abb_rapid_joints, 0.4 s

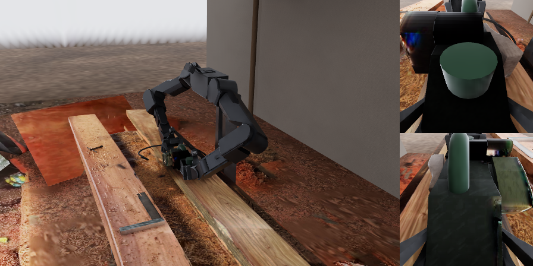R joints -46 46 109 -115 -34 3 -3, 292 -15 116, -4 93 -38, 100 4 0, 75. L joints 11 -72 -65 107 18 -32 28, 281 206 112, 3 -94 -35, -100 -4 1, 76. Torso joints 17. Base. Camera 804 1738 898, -33 -88 -34, -94 35 0
T_ROB_R: MoveAbsJ [-46.4,45.6,109.3,-115.4,-34.0,3.3,-3.3], vmax, fine, tool0;
T_ROB_R: g_MoveTo 75.2;
T_ROB_L: MoveAbsJ [10.9,-71.9,-64.7,106.7,17.8,-31.7,28.3], vmax, fine, tool0;
T_ROB_L: g_MoveTo 76.2;
Set_torso [16.9];
Set_base [0.0,0.0,0.0];

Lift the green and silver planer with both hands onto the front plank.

T_ROB_R: MoveAbsJ [-46.1,45.1,109.3,-114.4,-33.7,3.5,-3.0], vmax, fine, tool0;
T_ROB_R: g_MoveTo 99.7;
T_ROB_L: MoveAbsJ [10.9,-71.9,-64.7,106.5,18.5,-31.7,28.8], vmax, fine, tool0;
T_ROB_L: g_MoveTo 99.5;
